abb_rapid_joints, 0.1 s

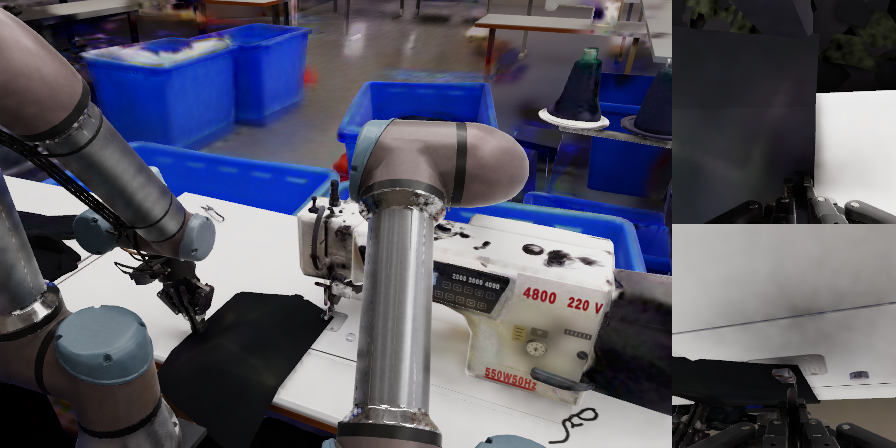R joints 108 -36 62 -58 -62 -163, 445 138 49, -86 24 -45, -27 -96 0, 9. L joints 95 -95 149 -142 -106 6, 280 357 23, -1 -29 -96, 0 96 -29, 9. Camera -413 -256 713, 81 37 -47, 41 -91 0
T_ROB_R: MoveAbsJ [107.5,-36.3,62.3,-57.8,-61.5,-162.5], vmax, fine, tool0;
T_ROB_R: g_MoveTo 9.0;
T_ROB_L: MoveAbsJ [95.1,-94.7,148.8,-141.9,-106.5,6.1], vmax, fine, tool0;
T_ROB_L: g_MoveTo 9.0;

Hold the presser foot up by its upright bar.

T_ROB_R: g_MoveTo 0.2;
T_ROB_L: MoveAbsJ [93.9,-95.0,149.2,-142.3,-106.6,4.9], vmax, fine, tool0;
T_ROB_L: g_MoveTo 0.1;
